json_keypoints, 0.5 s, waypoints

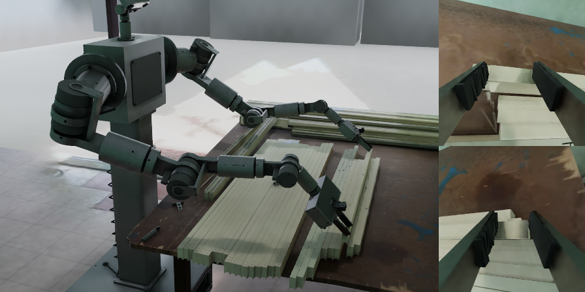R 853 -216 112, 64 18 -75, -3 -97 -26, 34. L 866 602 111, 81 -12 -58, -2 -98 18, 50. Camera 942 -1676 909, -32 88 -34, 94 34 0
{"right": {"points": [777.0, -237.8, 202.4, 854.2, -190.5, 119.2, 852.4, -242.3, 105.4]}, "left": {"points": [768.9, 616.8, 180.6, 865.2, 567.9, 117.7, 866.5, 636.4, 105.0]}}

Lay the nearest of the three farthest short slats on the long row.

{"right": {"points": [604.3, -248.8, 206.9, 680.6, -201.5, 123.0, 679.7, -252.1, 110.0]}, "left": {"points": [584.7, 602.8, 185.0, 681.0, 554.9, 121.8, 682.4, 622.3, 109.9]}}
